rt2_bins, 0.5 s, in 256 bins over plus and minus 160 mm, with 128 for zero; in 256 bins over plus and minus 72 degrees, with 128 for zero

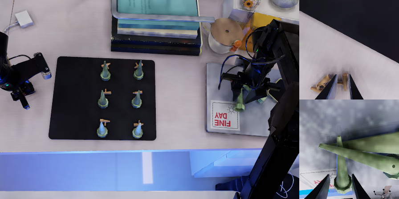R 342 -362 45, -32 6 -94, -18 -98 0, 32. L 368 251 14, 16 -29 -94, -88 -48 0, 18. Camera 1 4 849, 38 -11 -92, -1 -99 11

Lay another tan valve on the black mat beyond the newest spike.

0 128 127 125 128 128 128 239 128 128 126 128 128 128 255
